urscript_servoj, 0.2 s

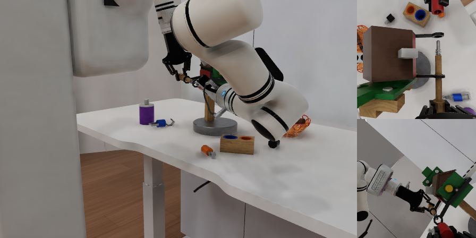R joints -7 113 -104 -50 -47 -79 -271, 276 -67 162, 47 88 1, 63 -32 -71, 22. L joints -50 -104 103 96 136 106 -114, 370 108 172, 23 -10 -97, -85 47 -25, 20. Camera -362 -607 282, 69 68 -24, 70 -71 0
servoj([-0.1168, 1.9775, -1.8069, -0.8681, -0.8190, -1.3780, -4.7280]) # right
rq_move(167) # right
servoj([-0.8746, -1.8215, 1.7975, 1.6784, 2.3759, 1.8423, -1.9895]) # left
rq_move(176) # left

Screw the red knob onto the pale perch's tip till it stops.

servoj([-0.1121, 1.9771, -1.8060, -0.8632, -0.8185, -1.3800, -4.7279]) # right
rq_move(255) # right
servoj([-0.8796, -1.8300, 1.8023, 1.6837, 2.3817, 1.8474, -2.0106]) # left
rq_move(255) # left
